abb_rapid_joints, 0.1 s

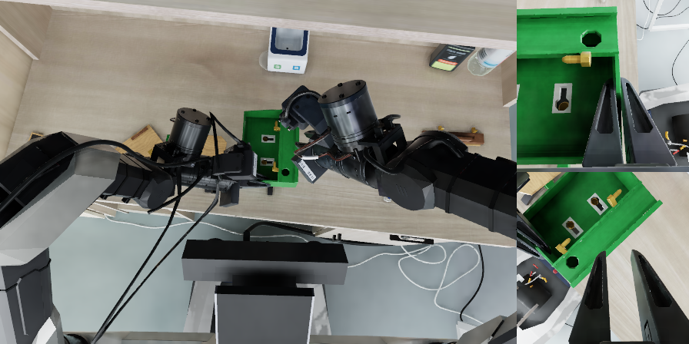R joints 43 100 -71 13 -11 -12, 345 -74 256, 44 37 -82, 71 -70 6, 18. L joints -36 118 -53 -26 -40 45, 291 -11 166, -3 -87 -49, -100 3 1, 3. Camera 152 -2 830, 23 0 -97, 2 -100 0
T_ROB_R: MoveAbsJ [43.4,100.0,-71.5,13.2,-11.1,-12.1], vmax, fine, tool0;
T_ROB_R: g_MoveTo 18.2;
T_ROB_L: MoveAbsJ [-36.0,117.9,-53.5,-25.9,-39.6,44.7], vmax, fine, tool0;
T_ROB_L: g_MoveTo 2.8;

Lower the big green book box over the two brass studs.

T_ROB_R: g_MoveTo 18.4;
T_ROB_L: MoveAbsJ [-35.5,118.3,-53.5,-26.1,-39.4,44.2], vmax, fine, tool0;
T_ROB_L: g_MoveTo 0.0;
